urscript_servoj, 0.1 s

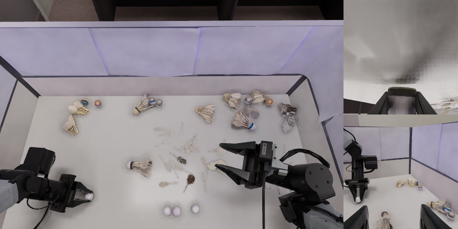R joints 17 82 25 67 -56 8, 276 -138 238, 29 95 10, 96 -29 0, 50. L joints -4 90 39 -41 36 -84, 208 256 20, -7 -58 -81, 99 -16 3, 24. Camera 142 -10 763, 43 -1 -90, -1 -100 0
servoj([0.3009, 1.4329, 0.4338, 1.1719, -0.9691, 0.1467]) # right
rq_move(125) # right
servoj([-0.0771, 1.5723, 0.6851, -0.7118, 0.6274, -1.4659]) # left
rq_move(192) # left

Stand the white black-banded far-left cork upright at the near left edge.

servoj([-0.0856, 1.5659, 0.6640, -0.7527, 0.6263, -1.4874]) # left
rq_move(208) # left
